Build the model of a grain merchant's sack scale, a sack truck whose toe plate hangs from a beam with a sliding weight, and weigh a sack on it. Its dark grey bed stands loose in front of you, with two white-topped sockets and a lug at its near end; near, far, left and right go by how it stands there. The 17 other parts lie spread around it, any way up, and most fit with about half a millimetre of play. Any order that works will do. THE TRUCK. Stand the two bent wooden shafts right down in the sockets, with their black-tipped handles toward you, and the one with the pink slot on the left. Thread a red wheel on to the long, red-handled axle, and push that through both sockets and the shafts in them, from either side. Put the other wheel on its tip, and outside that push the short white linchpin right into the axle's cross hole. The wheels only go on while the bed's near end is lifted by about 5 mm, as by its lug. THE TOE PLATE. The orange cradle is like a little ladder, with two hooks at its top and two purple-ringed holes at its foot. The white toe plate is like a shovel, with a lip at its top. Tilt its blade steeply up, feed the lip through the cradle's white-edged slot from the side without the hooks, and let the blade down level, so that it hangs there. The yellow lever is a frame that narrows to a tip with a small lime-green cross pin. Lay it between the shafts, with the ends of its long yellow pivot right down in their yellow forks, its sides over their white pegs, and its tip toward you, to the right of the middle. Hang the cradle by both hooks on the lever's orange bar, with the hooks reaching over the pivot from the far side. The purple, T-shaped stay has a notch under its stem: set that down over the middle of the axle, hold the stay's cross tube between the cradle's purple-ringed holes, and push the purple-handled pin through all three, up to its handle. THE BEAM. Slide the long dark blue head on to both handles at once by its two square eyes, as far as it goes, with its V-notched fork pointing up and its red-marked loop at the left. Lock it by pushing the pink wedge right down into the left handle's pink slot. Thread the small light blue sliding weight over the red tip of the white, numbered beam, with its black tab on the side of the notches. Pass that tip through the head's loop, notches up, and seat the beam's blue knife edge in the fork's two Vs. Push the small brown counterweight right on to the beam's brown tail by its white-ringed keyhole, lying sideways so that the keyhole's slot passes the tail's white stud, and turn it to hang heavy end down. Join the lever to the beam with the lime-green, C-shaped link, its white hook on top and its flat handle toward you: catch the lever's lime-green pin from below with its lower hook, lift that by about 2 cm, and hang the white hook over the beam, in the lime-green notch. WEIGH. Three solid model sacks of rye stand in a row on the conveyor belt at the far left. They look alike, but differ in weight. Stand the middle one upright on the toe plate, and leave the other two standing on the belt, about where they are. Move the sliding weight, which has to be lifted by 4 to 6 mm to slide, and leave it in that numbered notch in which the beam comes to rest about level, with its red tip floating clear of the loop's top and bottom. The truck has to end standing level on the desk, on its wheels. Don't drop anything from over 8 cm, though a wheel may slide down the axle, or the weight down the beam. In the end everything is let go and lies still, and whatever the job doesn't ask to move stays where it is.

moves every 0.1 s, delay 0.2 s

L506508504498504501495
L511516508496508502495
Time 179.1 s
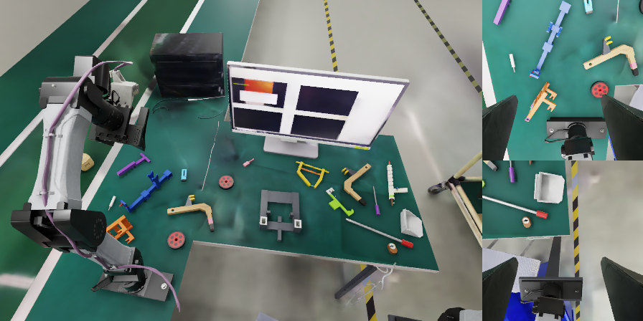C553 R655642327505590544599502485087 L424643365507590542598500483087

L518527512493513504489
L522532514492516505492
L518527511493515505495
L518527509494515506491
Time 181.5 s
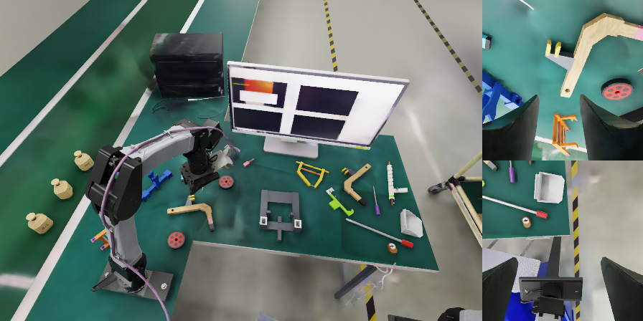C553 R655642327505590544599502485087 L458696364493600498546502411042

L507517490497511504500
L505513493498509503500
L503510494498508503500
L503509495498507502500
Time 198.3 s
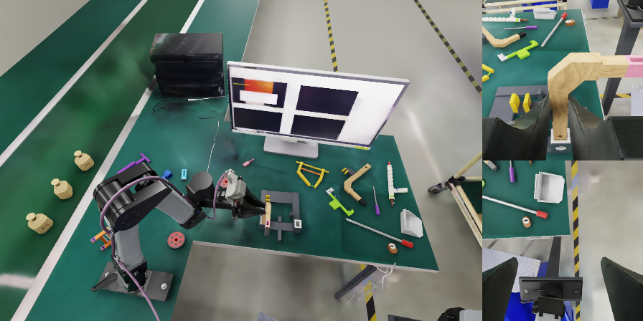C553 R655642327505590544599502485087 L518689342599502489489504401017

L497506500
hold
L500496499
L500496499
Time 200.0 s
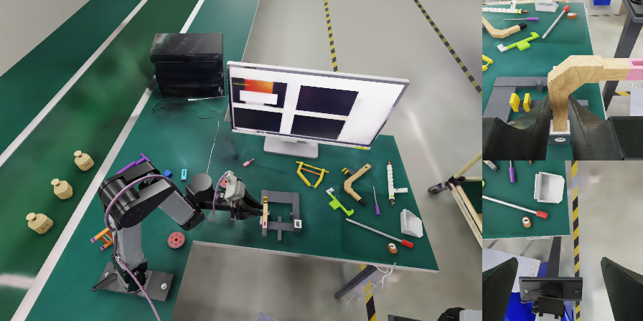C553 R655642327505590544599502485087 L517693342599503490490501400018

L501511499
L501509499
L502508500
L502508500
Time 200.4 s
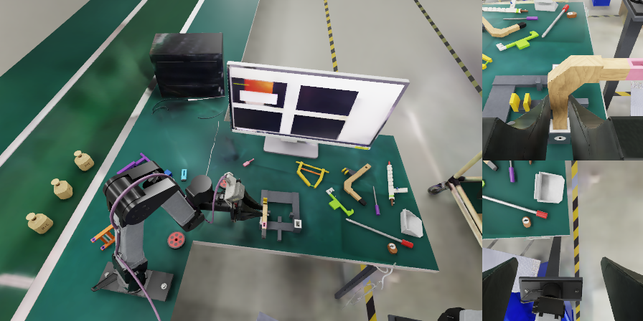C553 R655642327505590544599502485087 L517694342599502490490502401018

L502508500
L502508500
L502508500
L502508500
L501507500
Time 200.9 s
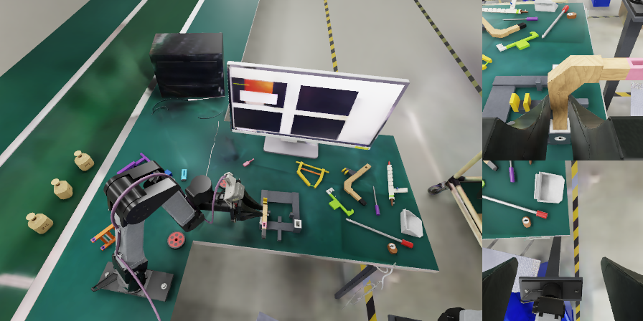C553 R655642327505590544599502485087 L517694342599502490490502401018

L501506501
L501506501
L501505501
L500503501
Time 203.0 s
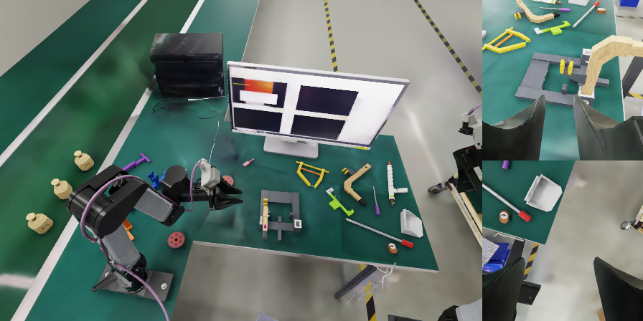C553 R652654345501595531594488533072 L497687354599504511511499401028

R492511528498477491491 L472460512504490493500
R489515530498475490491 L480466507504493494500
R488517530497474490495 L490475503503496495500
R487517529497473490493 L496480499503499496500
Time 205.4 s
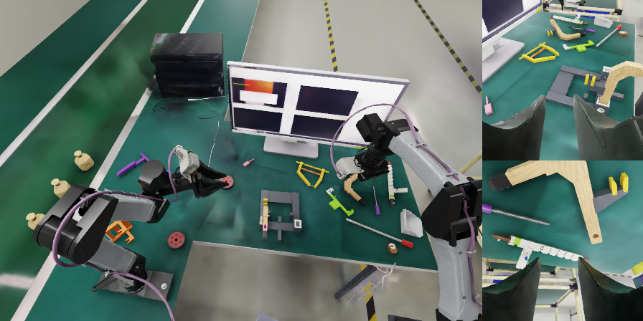C553 R613700385511599509466495594039 L488676359597497523523499403028

R484514508500485496500
R484515506499487496500
R488511505499490497500
R491509505499492497500
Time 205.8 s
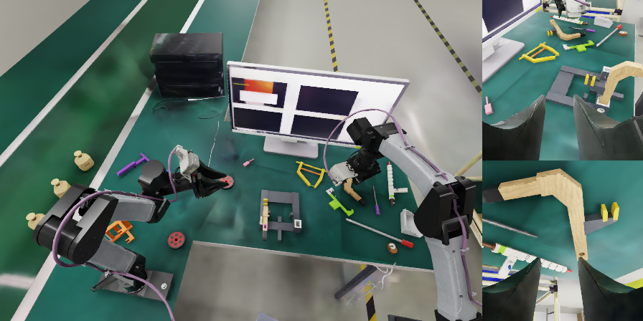C553 R607705386512599509452498588039 L488676359597497523523499403028

R492508505500492498500
R491509504500492498500
R490510502499492497500
R490512501498493497500
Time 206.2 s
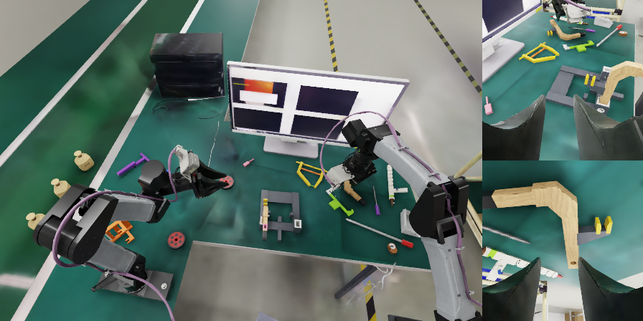C553 R605706388512599510446498584039 L488676359597497523523499403028

R491513501498493497500
R494509501499495498500
R496504501500496498500
R497504501500497498500
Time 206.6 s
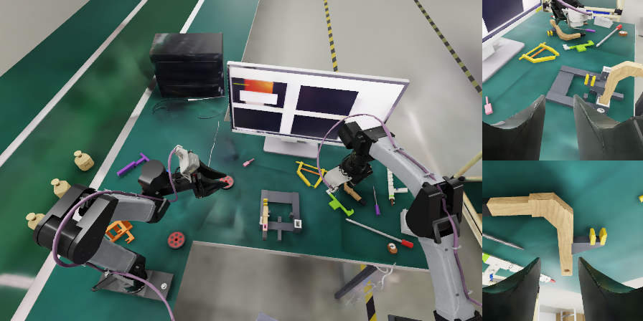C553 R603709387513599509442500582039 L488676359597497523523499403028

R497504501
R496504501
R496504501
R497504501
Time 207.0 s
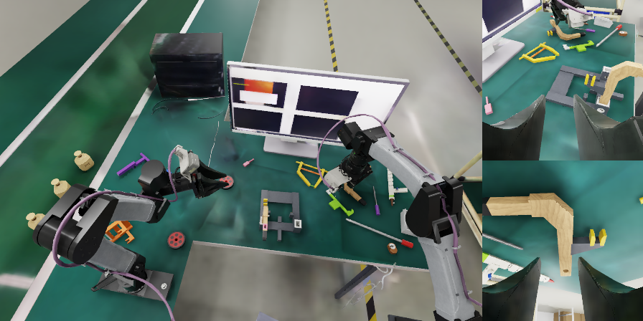C553 R603709388514599509442501581039 L488676359597497523523499403028

R498503501
R500501502
R500499502
R499498502
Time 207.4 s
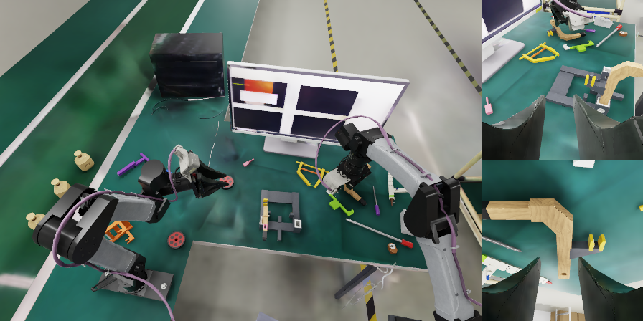C553 R603710387515599509440502580039 L488676359597497523523499403028

hold
hold
hold
hold
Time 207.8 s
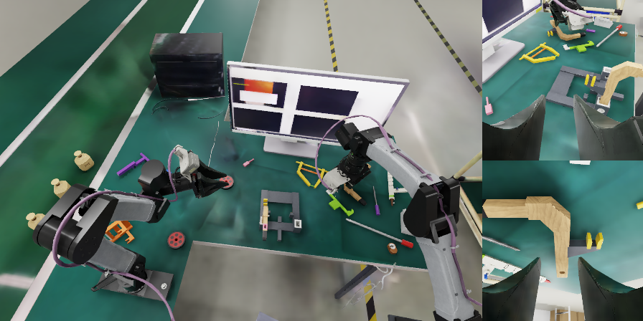C553 R603710388515598510440501580039 L488676359597497523523499403028

R502507501
R503512503
R503513502
R505516499
R507517498
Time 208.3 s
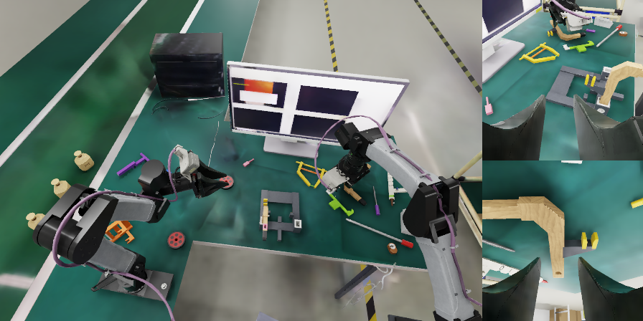C553 R602711390514598512440499580039 L488676359597497523523499403028

R507516497
R507516496497501499500
R507515496
R507515495
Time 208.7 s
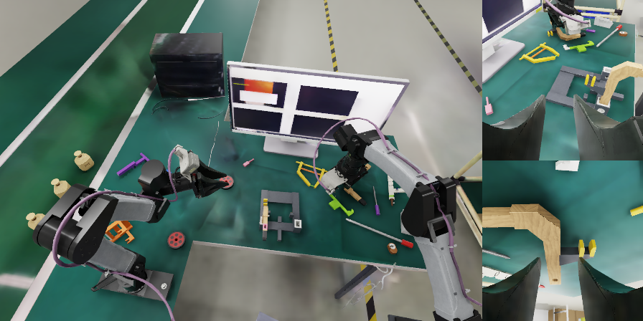C553 R602714391514598512439499580039 L488676359597497523523499403028

R507515495497501499500
R507514495497501499500
R507514496
R508512495
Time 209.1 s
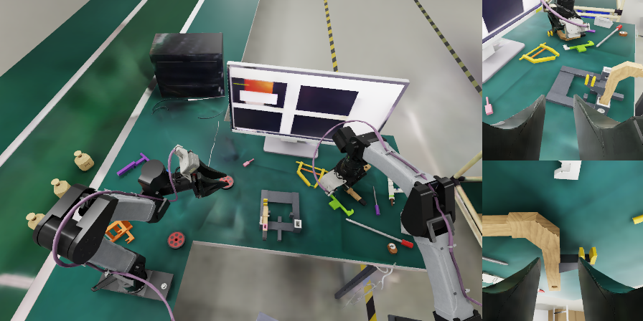C553 R602716391514598512439499580039 L488676359597497523523499403028

R508511495497501499500
R508509495497501499500
R507508495
R507508495
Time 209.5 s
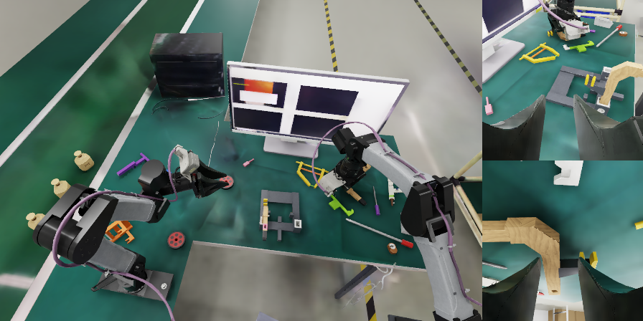C553 R602717391514598512439499580039 L488676359597497523523499403028

R507508495
R507505497
R505502499
R503501499
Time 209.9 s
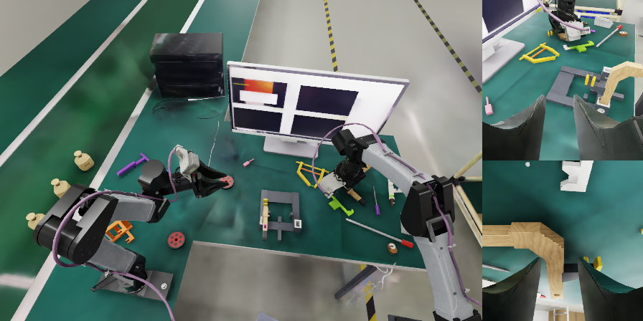C553 R603719390514598510440501580039 L488676359597497523523499403028

hold
hold
hold
hold
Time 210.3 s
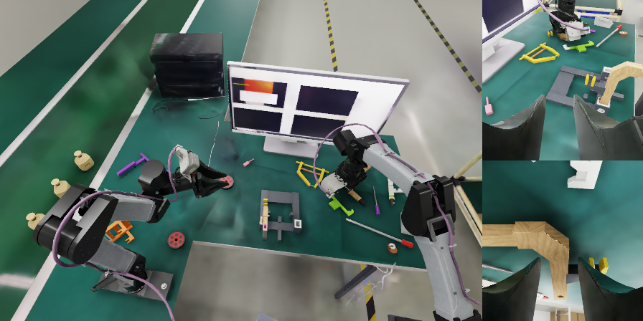C553 R603719389515598509440501580039 L488676359597497523523499403028

R499499500500500500462
R499500500500500500462
R499499500500500500484
R499499500500500500484
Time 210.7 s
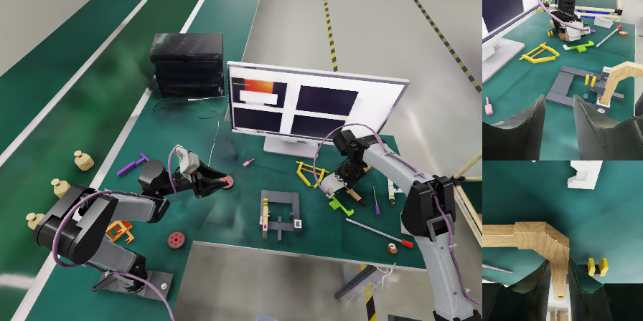C553 R603719389515598510440501580017 L488676359597497523523499403028

R499500500500500500484
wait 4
R500488500
R500477499
R492466502504504505490
R484459505509508510490
R479461503511512515490
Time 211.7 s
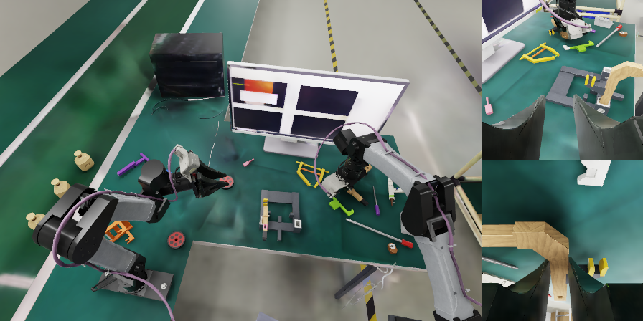C553 R604716389515599508440503580018 L488676359597497523523499403028

R475458501513515519490
R471455497513516522490
R469456493512517524490
R468460489510516525490
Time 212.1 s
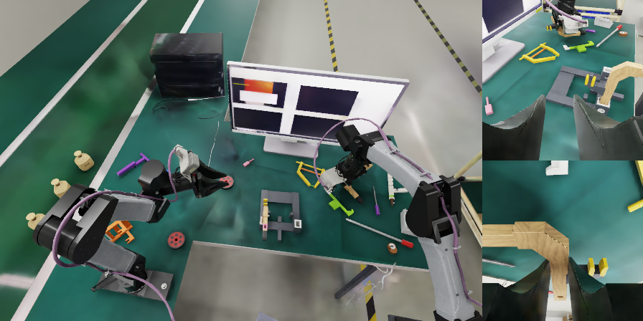C553 R601712390507599515449491586018 L488676359597497523523499403028

R469462486508516526490
R469462482506515527490
R469461481506514528490
R468460478505513528490
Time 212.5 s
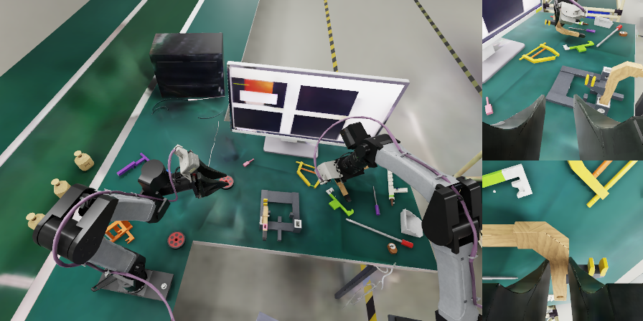C553 R593706389489596527467471590018 L488676359597497523523499403028

R468459476504512529490
R469459472502511530490
R470460470501510530490
R471460466500508531490
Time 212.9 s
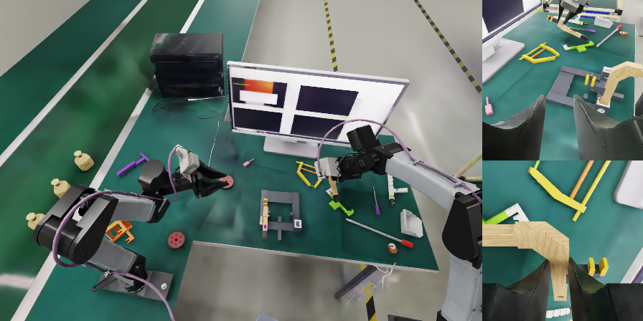C553 R585698384469587537490458590018 L488676359597497523523499403028

R471460464499507531490
R472461459497505531490
R472461457496503532490
R474463453495501532490
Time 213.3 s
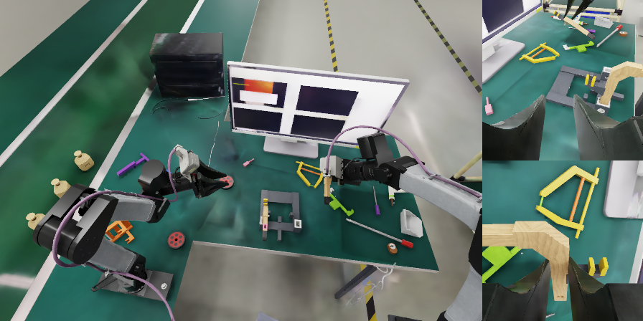C553 R578691377450575544509454588018 L488676359597497523523499403028

R475464451494500531490
R475467449493498531490
R475469449492496531490
R476472448490493530490
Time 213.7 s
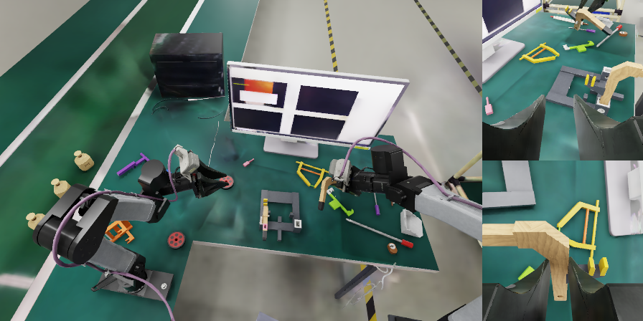C553 R572684365432557546524458588018 L488676359597497523523499403028

R476475449488491528490
R475476452488489527490
R474477454488487526490
R471482461487485525490
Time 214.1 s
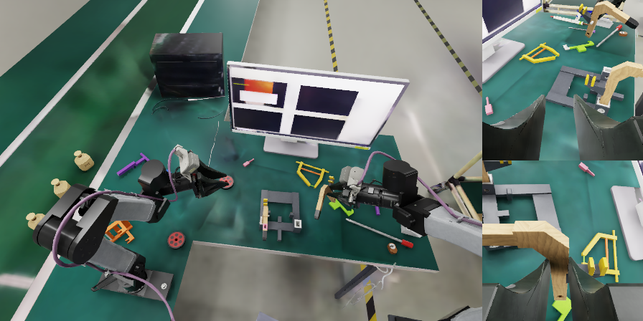C553 R565679354416536540530470590018 L488676359597497523523499403028

R468487466485483523490
R477496474486486515490
R481509476483486510490
R482506479487486510490
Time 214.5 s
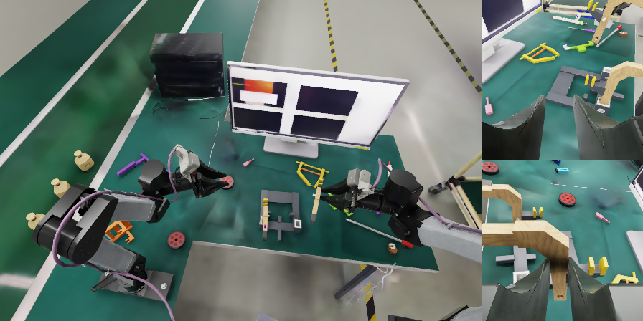C553 R555674348405516527524481595018 L488676359597497523523499403028

R481504480489486509490
R487503482490489506490
R491501485493492504490
R494500489496494504490
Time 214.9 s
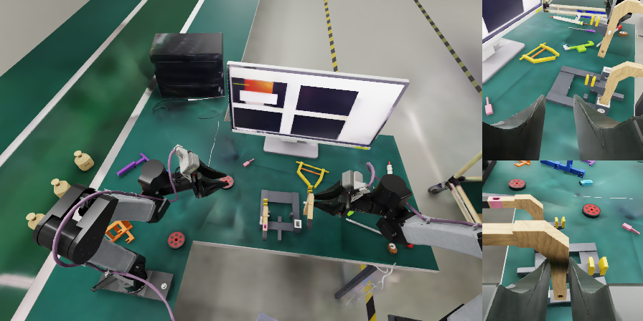C553 R550678346402509516515491598018 L488676359597497523523499403028

R494502490497495503490
R495504490497495502490
R495504490497495502490
R496504490497495502490
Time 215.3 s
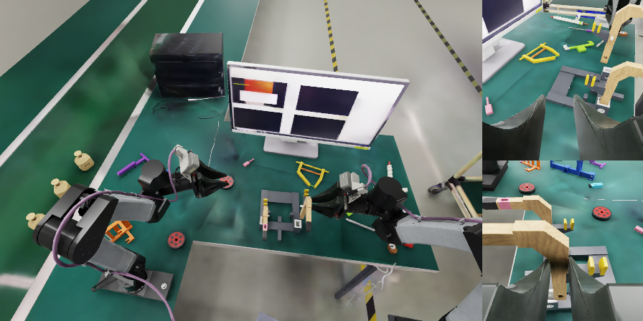C553 R549680345401507513512493599018 L488676359597497523523499403028

R496504490497496502490
R497501490498497501490
R498499491498497501490
R498497491499497501490
